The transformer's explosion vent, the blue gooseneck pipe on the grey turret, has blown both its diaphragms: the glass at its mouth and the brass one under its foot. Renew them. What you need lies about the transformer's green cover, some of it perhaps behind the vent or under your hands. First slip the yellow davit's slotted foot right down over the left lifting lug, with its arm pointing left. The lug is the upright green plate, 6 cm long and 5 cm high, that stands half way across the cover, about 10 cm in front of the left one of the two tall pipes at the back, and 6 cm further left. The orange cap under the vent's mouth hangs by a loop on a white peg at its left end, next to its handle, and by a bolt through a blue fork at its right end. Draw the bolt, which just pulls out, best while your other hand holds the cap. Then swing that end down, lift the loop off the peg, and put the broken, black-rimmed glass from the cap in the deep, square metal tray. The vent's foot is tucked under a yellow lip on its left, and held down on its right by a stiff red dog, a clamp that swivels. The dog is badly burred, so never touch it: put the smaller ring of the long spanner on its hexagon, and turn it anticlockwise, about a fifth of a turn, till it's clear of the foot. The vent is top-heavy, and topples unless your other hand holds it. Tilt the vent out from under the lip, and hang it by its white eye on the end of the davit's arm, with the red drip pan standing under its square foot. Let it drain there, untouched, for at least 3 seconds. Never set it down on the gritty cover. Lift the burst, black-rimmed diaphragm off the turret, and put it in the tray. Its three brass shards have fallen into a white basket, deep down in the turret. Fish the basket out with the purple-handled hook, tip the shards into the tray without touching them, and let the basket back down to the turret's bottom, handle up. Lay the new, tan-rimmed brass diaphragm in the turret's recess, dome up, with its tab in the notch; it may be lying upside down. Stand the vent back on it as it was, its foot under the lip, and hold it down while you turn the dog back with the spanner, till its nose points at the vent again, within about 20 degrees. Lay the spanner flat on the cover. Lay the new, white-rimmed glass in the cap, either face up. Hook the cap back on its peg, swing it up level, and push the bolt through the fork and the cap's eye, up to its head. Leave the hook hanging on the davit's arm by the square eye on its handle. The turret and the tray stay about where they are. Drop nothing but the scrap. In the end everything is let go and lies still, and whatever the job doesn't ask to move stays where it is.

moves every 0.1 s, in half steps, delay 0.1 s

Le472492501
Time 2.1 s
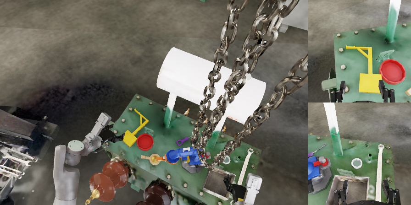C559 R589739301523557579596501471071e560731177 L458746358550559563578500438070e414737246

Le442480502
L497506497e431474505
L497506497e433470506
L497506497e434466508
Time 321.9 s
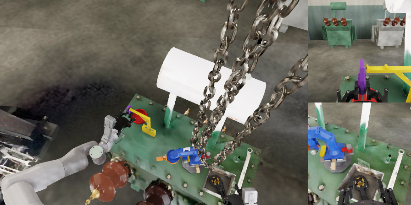C559 R578737293497553585600500504049e607666171 L472743383548507587588499452015e386698284

L507500497
L508498499
L505500496
L502504490
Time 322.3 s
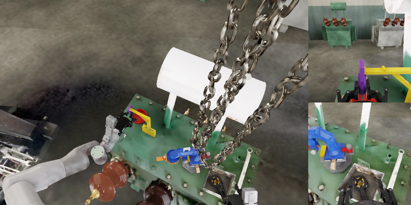C559 R578737293497553585600500504049e607666171 L474743383548507587588499452015e387699284

L505504491
L510504494
L516504491
L517502489
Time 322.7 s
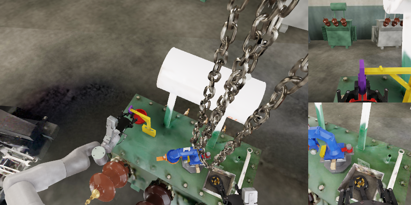C559 R578737293497553585600500504049e607666171 L475743382548507588588499452015e387699284

L515502489
L512502493
L508508494
L505512496
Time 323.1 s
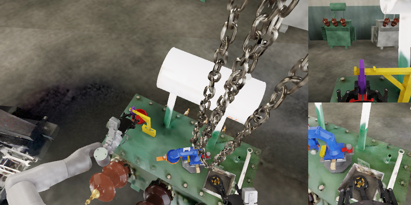C559 R578737293497553585600500504049e607666171 L477743380548507587588499452015e388700284

L503516497
L500516496
L500512496
L498508496
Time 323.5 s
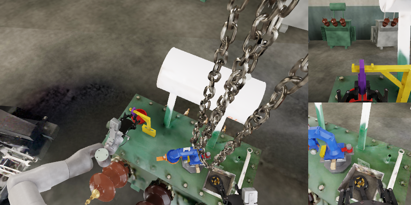C559 R578737293497553585600500504049e607666171 L478744380548507587588499452015e389701284

L501506497
L501506497
L500506496
L498506496
L498506496
L501506497
L501506497
L498506496
L498506496
L498506496
L498506496
L499506498499500503522
L501504497499500503522
L501502497500500500518
hold
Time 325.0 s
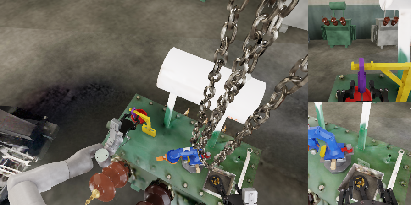C559 R578737293497553585600500504049e607666171 L478745380548507587588499452033e389701284

hold
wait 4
L488496477
L477492460
L476494458
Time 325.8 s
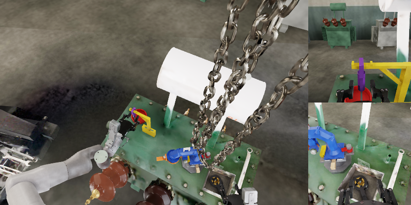C559 R578737293497553585600500504049e607666171 L477744377548507588588499452035e387700284

L486496476
L486476471
L476452458
L485464469
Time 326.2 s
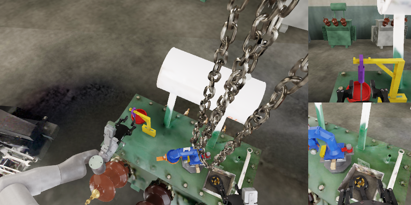C559 R578737293497553585600500504049e607666171 L473741370548507588588499452035e382696281

L496486491
hold
hold
hold
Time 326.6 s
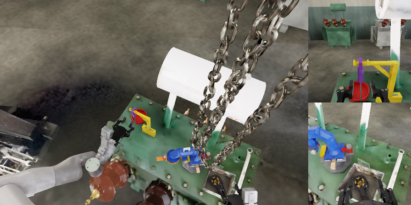C559 R578737293497553585600500504049e607666171 L472738368548507587588499452035e380692280

hold
hold
hold
hold
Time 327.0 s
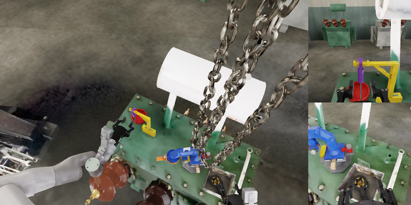C559 R578737293497553585600500504049e607666171 L471738368548507587588499452035e380692280

hold
hold
hold
hold
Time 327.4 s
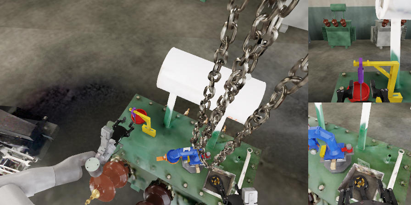C559 R578737293497553585600500504049e607666171 L471738368548507587588499452035e380692280

hold
hold
hold
hold
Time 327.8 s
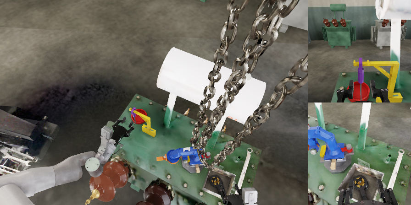C559 R578737293497553585600500504049e607666171 L471738368548507587588499452035e380692280

done
